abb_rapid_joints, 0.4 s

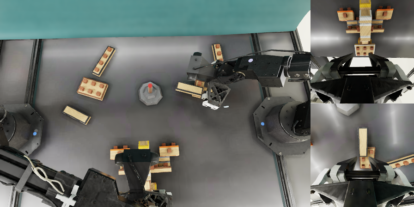R joints -26 -6 49 4 34 -11, 125 -198 43, 7 22 -97, 95 -31 0, 42. L joints -25 27 -20 -1 85 -115, -204 30 143, 1 4 -100, 1 -100 -4, 55. Camera -120 -7 704, 29 -2 -96, -3 -100 1
T_ROB_R: MoveAbsJ [-26.3,-6.2,48.6,3.8,34.4,-11.2], vmax, fine, tool0;
T_ROB_R: g_MoveTo 42.2;
T_ROB_L: MoveAbsJ [-25.1,26.8,-20.1,-0.6,85.5,-115.3], vmax, fine, tool0;
T_ROB_L: g_MoveTo 55.2;

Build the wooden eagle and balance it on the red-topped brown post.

T_ROB_R: MoveAbsJ [-35.3,-8.2,40.7,2.7,49.5,7.8], vmax, fine, tool0;
T_ROB_R: g_MoveTo 50.9;
T_ROB_L: g_MoveTo 55.3;
